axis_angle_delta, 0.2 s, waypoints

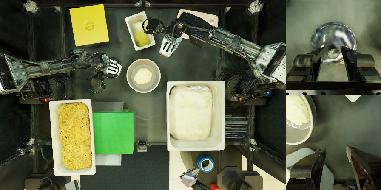R 170 -112 149, -20 8 -98, 86 -46 -21, 38. L 110 172 32, 1 1 -100, -33 -94 -1, 36. Camera 0 -1 871, -5 0 -100, 0 -100 0

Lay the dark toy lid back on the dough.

right position: 0.0 0.0 0.0; gripper: 3.8
left position: -0.3 0.0 0.0; rotation: -0.04 -0.95 -0.31 0.4; gripper: 3.5
